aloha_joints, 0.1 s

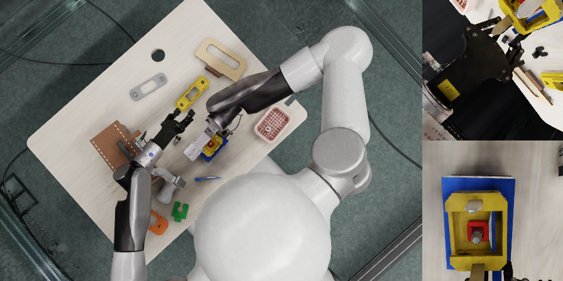R joints 56 45 -99 -109 16 55 34, 260 -116 57, -1 12 -99, 100 9 0, 17. L joints -16 31 45 -96 111 -36 15, 353 -65 199, 19 -92 -35, 57 39 -72, 60. Camera 182 -22 1421, 5 -4 -100, -67 -74 0
[-0.283, 0.534, 0.777, -1.677, 1.932, -0.621, 0.260, 0.87, 0.979, 0.783, -1.736, -1.908, 0.284, 0.961, 0.585, 0.24]

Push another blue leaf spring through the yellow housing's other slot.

[-0.283, 0.534, 0.777, -1.677, 1.932, -0.621, 0.260, 0.88, 0.979, 0.783, -1.736, -1.908, 0.284, 0.961, 0.585, 0.35]
